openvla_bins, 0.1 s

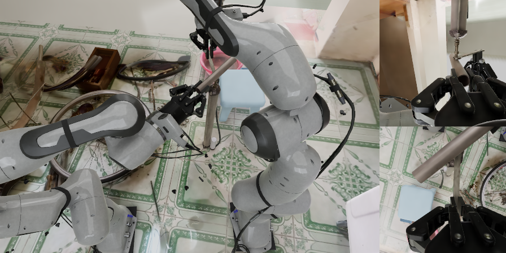R 70 -256 825, 7 65 75, -98 18 -6, 12. L 41 -124 740, 67 -65 36, -74 -58 33, 27. Camera 1131, -2 -52 -86

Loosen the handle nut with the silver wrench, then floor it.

138 130 127 128 140 150 0 128 128 128 128 128 128 0
